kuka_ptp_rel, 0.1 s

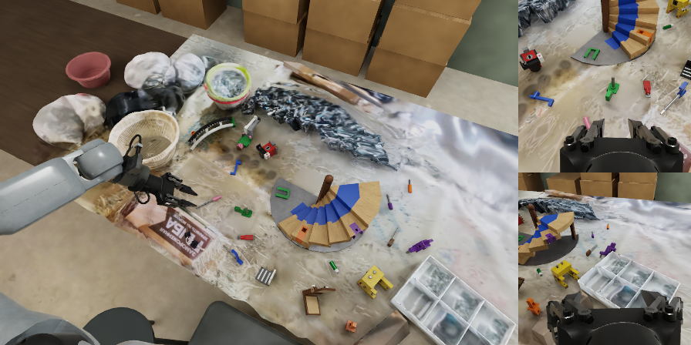R joints 41 -55 -66 123 56 -34 -50, 288 -465 230, 75 28 -60, 33 -94 -2, 89. L joints 143 -1 -99 -104 -47 20 48, 424 317 128, 33 -57 -75, -87 -48 -2, 36. Camera 135 -39 949, 47 23 -85, 44 -90 0

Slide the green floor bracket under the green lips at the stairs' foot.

L: PTP_REL {A1 0.89, A2 5.74, A3 0.63, A4 3.39, A5 0.81, A6 -0.64, A7 0.77}
L: GRIP(36.1)
